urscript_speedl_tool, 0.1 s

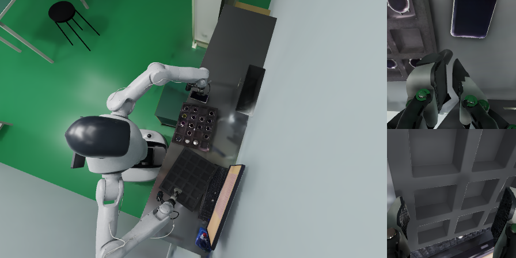R -128 1280 -212, 24 92 32, 33 -38 86, 91. L 61 1197 594, 0 100 0, 25 0 97, 0. Camera 1373, 0 97 23, 100 0 0

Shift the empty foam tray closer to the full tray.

speedl(in_tool([0.002, 0.066, 0.040, 0.50, 0.04, 0.33]), a=5) # right
rq_move(94) # right
speedl(in_tool([0.000, 0.000, 0.000, 0.00, 0.00, 0.00]), a=5) # left
rq_move(255) # left
